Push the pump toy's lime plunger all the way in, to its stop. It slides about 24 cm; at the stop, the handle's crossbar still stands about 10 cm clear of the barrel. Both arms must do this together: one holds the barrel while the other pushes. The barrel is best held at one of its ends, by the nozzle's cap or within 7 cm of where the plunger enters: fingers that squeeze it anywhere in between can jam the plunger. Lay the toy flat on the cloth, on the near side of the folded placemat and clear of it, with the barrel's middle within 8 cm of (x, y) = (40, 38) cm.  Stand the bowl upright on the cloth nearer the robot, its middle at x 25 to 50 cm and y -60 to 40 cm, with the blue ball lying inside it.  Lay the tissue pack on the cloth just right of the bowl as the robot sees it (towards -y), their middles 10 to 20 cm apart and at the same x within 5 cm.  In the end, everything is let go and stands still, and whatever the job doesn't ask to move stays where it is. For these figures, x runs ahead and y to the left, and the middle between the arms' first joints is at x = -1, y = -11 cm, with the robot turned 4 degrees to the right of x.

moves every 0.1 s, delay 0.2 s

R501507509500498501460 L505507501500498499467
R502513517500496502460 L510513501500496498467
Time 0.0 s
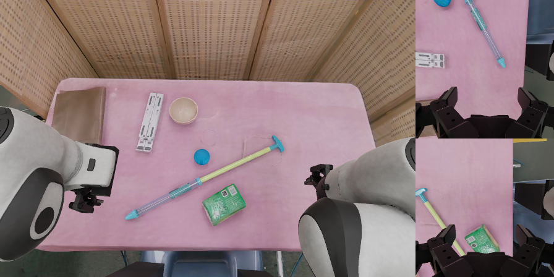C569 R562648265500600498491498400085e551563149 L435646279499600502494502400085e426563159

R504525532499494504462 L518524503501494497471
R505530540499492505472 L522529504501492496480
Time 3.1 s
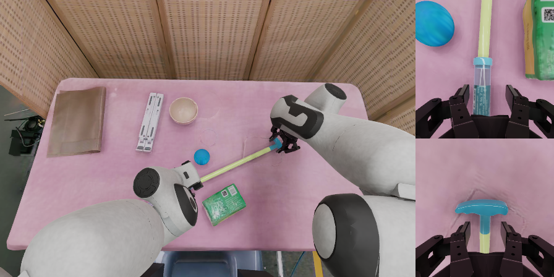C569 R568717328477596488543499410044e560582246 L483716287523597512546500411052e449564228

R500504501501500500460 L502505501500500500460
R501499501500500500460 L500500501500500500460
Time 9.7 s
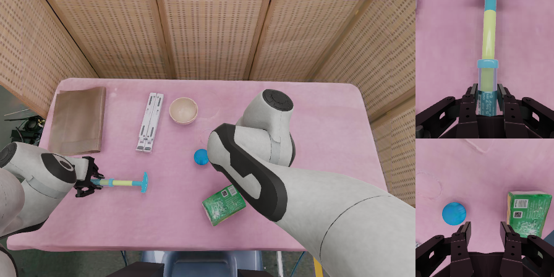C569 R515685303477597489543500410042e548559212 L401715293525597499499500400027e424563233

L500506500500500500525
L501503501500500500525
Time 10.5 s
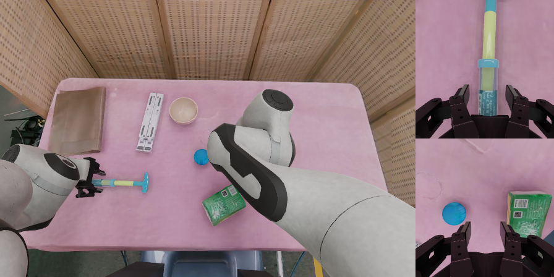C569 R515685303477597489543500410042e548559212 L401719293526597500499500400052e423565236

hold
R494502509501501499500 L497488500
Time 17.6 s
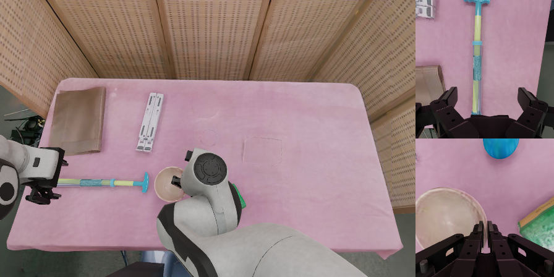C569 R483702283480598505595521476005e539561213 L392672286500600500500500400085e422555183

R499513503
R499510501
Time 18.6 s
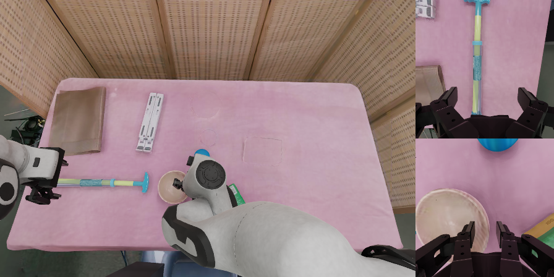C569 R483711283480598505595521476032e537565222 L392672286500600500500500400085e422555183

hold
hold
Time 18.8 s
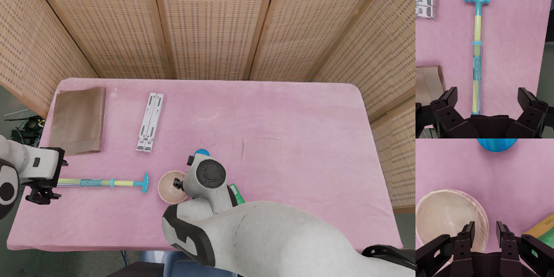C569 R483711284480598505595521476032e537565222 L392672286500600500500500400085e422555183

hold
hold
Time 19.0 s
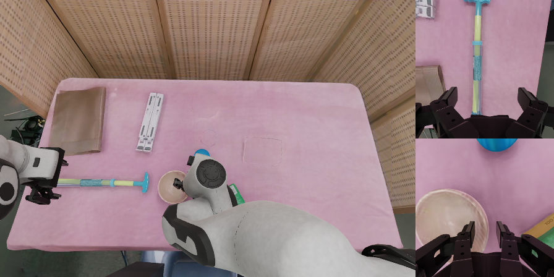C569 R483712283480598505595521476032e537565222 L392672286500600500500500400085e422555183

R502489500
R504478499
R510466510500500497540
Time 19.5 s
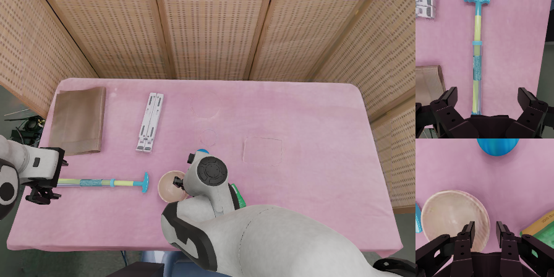C569 R484704285480598505595520476035e539562216 L392672286500600500500500400085e422555183

R516492554497500490538
R514501557497500489529
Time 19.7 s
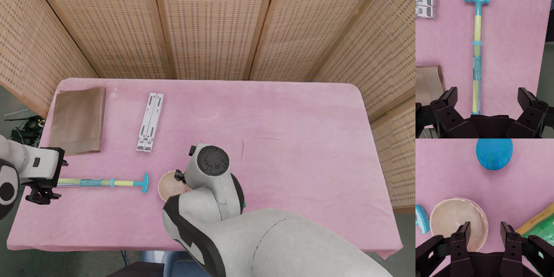C569 R488697292485599504596516476052e540561216 L392672286500600500500500400085e422555183

R512500551498500490520
R508496537499500493512
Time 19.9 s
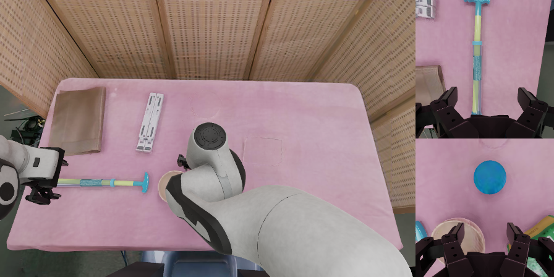C569 R491698304492600501597508475069e540564222 L392672286500600500500500400085e422555183

R507497526499500495500
R504501512
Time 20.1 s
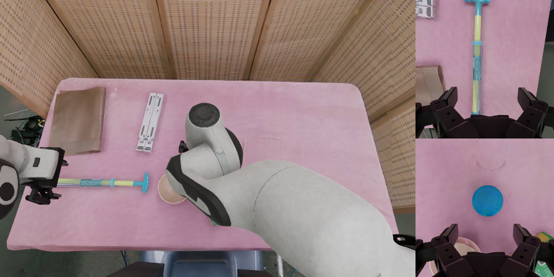C569 R493697313498600500597502475081e539567227 L392672286500600500500500400085e422555183

R502500504
hold
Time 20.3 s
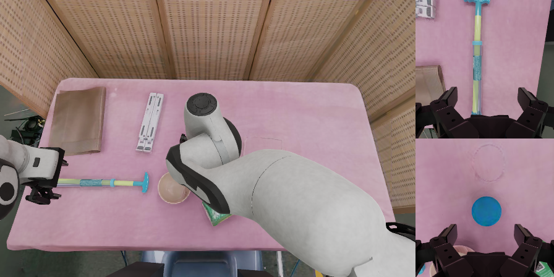C569 R494697316499600499597501475081e539568229 L392672286500600500500500400085e422555183

hold
hold
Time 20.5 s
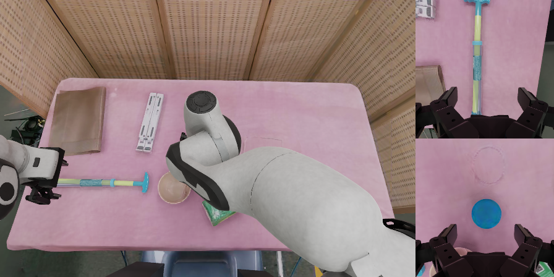C569 R494697316499600499597501476081e539569229 L392672286500600500500500400085e422555183

hold
hold
hold
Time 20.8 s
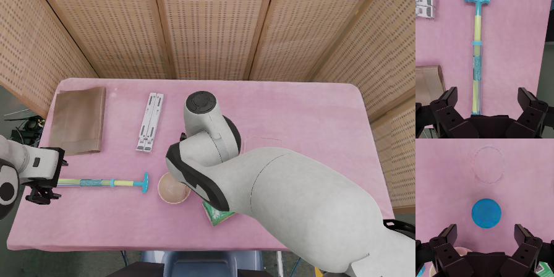C569 R494697316500600499597500476081e539568229 L392672286500600500500500400085e422555183

hold
hold
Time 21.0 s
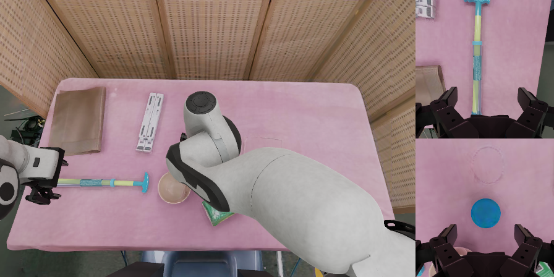C569 R494697316500600500597500475081e539568229 L392672286500600500500500400085e422555183

R500509501
R501518503
R501531504
R500535504
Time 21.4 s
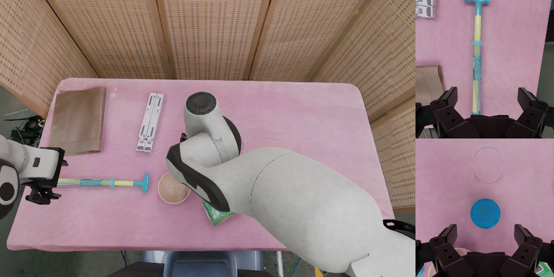C569 R495700316500600500597500475081e539570231 L392672286500600500500500400085e422555183

R499528503
R498521502
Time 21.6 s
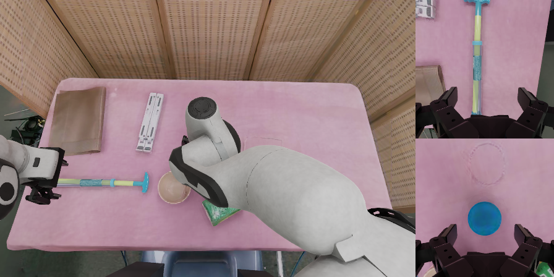C569 R495706316500600499597500475081e538572233 L392672286500600500500500400085e422555183

R499514502
R499514502
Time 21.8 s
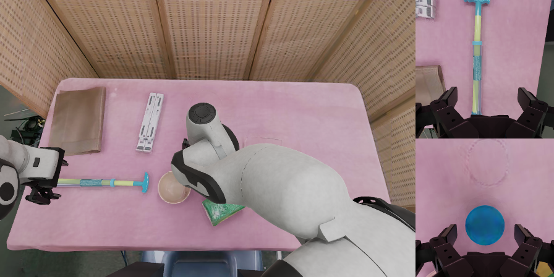C569 R495712316500600500597500475081e537575237 L392672286500600500500500400085e422555183

R500509502500501500460
R500504502500501500460
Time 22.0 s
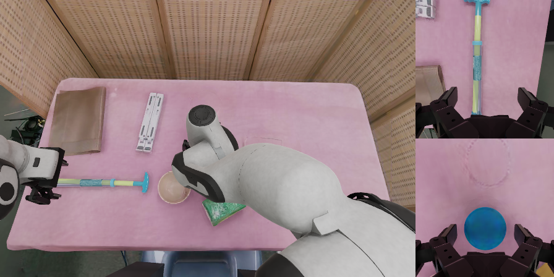C569 R495715316500600500597500475081e536576238 L392672286500600500500500400085e422555183

R499499501500500499460
R499499501500500499460
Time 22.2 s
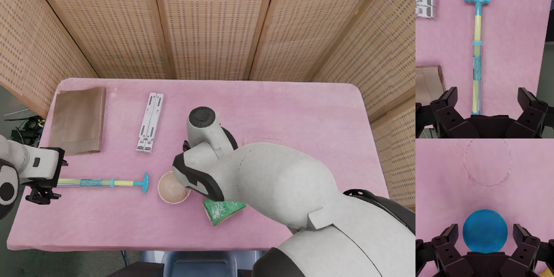C569 R495716317500600500597500475073e536577239 L392672286500600500500500400085e422555183

R500500500500500500460
R500501500500500500460
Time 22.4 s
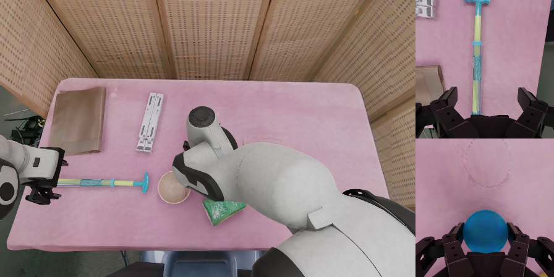C569 R495716317500600500597500475052e536577239 L392672286500600500500500400085e422555183

R500490500500500500460
R499478500500500500460
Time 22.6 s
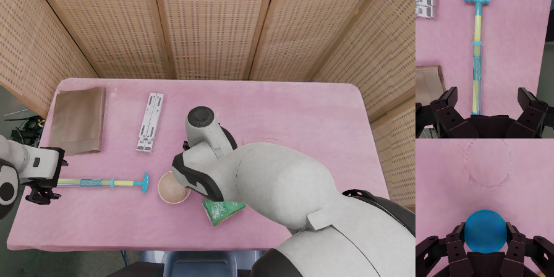C569 R495716317500600500597500475052e536577239 L392672286500600500500500400085e422555183

R500461499
R500453498
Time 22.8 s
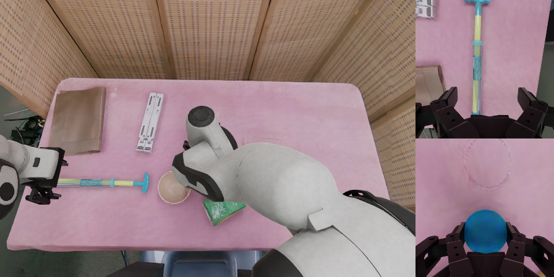C569 R495712317501600500597500475052e537575237 L392672286500600500500500400085e422555183

R500461498
R500472498
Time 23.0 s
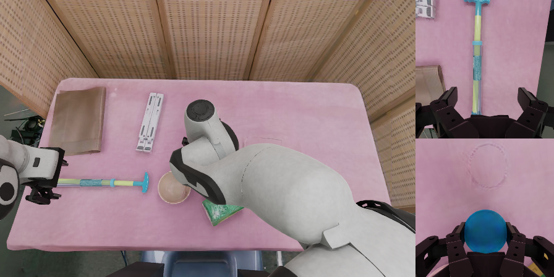C569 R495702317501600501597500475052e538571232 L392672286500600500500500400085e422555183

R500490499
R500498500
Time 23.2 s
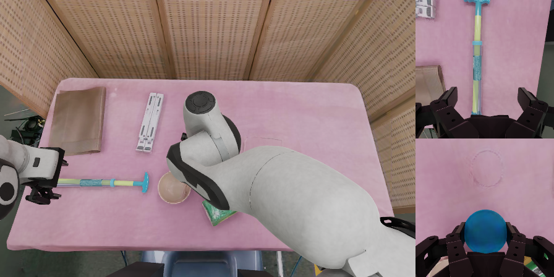C569 R495696317501600500597499475052e539568229 L392672286500600500500500400085e422555183

hold
hold
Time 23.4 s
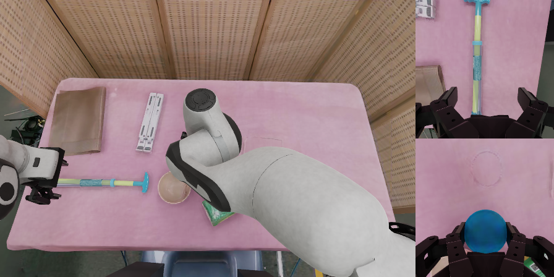C569 R495695317501600500597499475052e539568229 L392672286500600500500500400085e422555183

hold
hold
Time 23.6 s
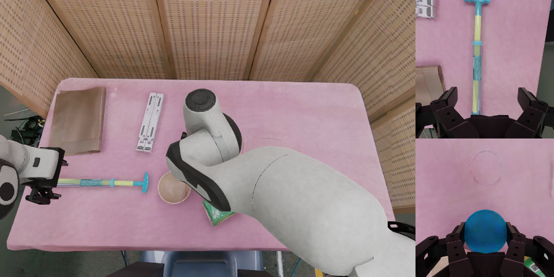C569 R495696317501600500597499475052e539568229 L392672286500600500500500400085e422555183

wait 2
R493500491500496500490
R486500482500492500490
R475499467500487500490
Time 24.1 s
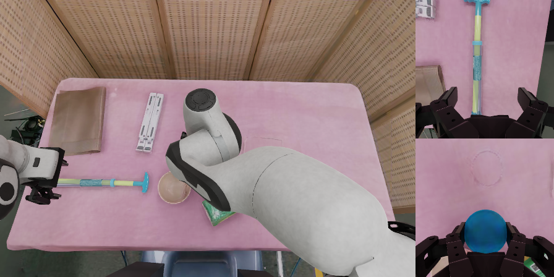C569 R494696316500600500597500477052e539568228 L392672286500600500500500400085e422555183

R470498460500483500490
R465499455500481500490
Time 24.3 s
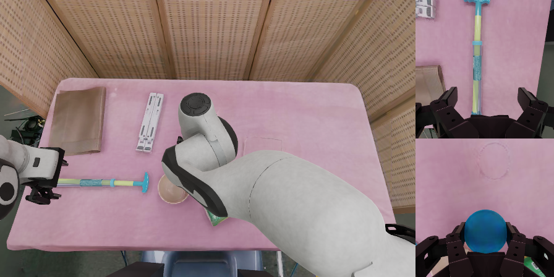C569 R489696310500600499599500486052e538567226 L392672286500600500500500400085e422555183

R465500454501481500490
R470508460501483500490
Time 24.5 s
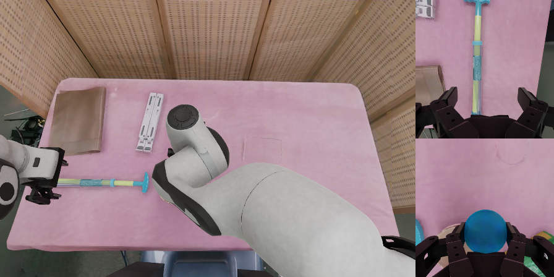C569 R481695301500600499600500501052e537565223 L392672286500600500500500400085e422555183

R475515465501485500490
R488529483501492500490
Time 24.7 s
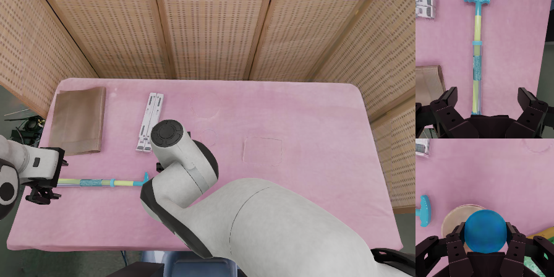C569 R473696291500600499599500514052e535564220 L392672286500600500500500400085e422555183

R496537495
R502534503
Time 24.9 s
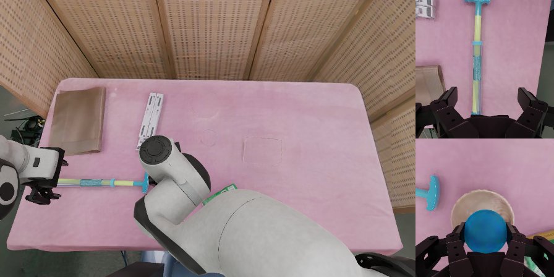C569 R469701286500600499598501522052e534566222 L392672286500600500500500400085e422555183

R500524503
R498511501
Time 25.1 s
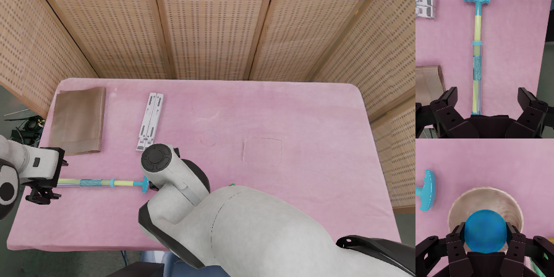C569 R470710287499600499598501521052e532568226 L392672286500600500500500400085e422555183

R499508500
R501505501500500499514
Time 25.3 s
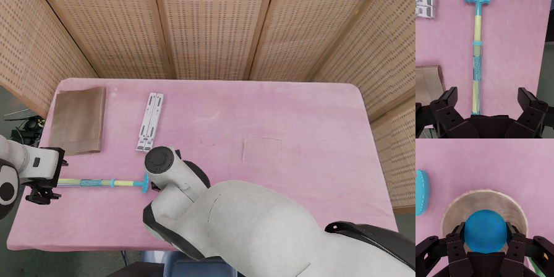C569 R470712287500600500598501521052e531570228 L392672286500600500500500400085e422555183

R501503502500500499514
R500500501500500499514
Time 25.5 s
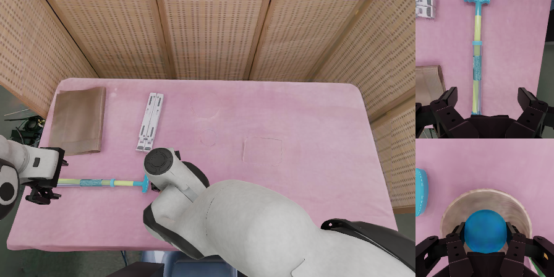C569 R470713287500600499598500521052e530571229 L392672286500600500500500400085e422555183

R500500500501500500509
hold
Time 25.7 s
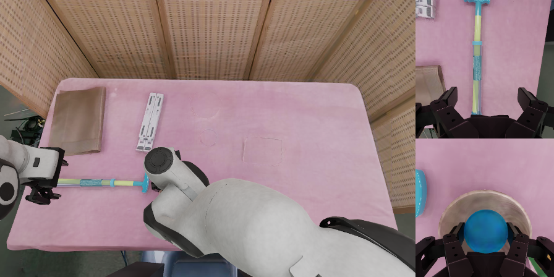C569 R470713287500600499598500521066e530571229 L392672286500600500500500400085e422555183

hold
hold
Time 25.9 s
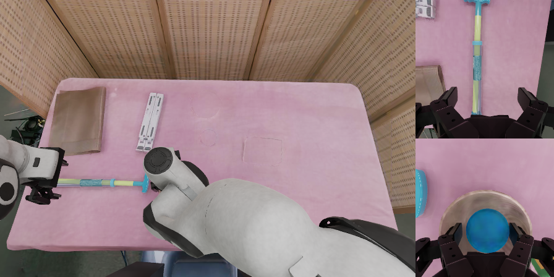C569 R470713287500600500598501521067e530571229 L392672286500600500500500400085e422555183

hold
hold
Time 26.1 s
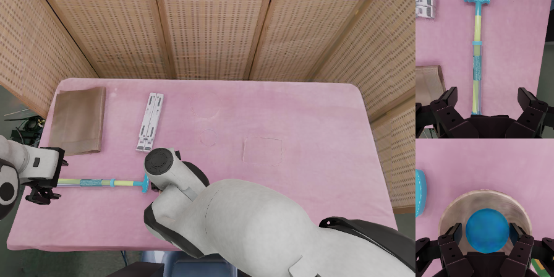C569 R470714287500600500598500521067e530571229 L392672286500600500500500400085e422555183

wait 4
R500488500
R500476500
R512463492499498499500
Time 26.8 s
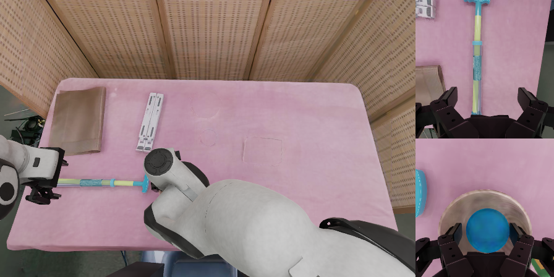C569 R470713287500600500598500521067e530570228 L392672286500600500500500400085e422555183

R523460485498497499500
R542477474497495500500
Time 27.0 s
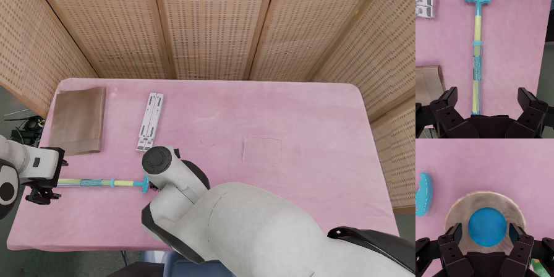C569 R470707287500600501598500522067e532567224 L392672286500600500500500400085e422555183

R551493468497492500500
R556504464497492500500
